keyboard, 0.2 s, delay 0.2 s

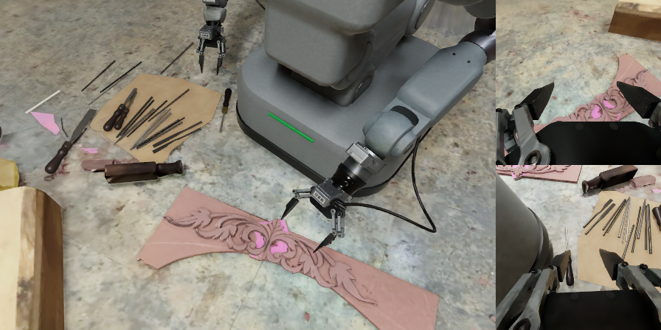R -133 790 948, -13 81 -57, -98 -2 20, 54. L 110 724 310, -62 60 -51, -64 0 77, 101. Camera 951, 0 82 57, 100 0 0

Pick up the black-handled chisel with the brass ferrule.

R> d20 f25 w25 i2 q2 l1 x3
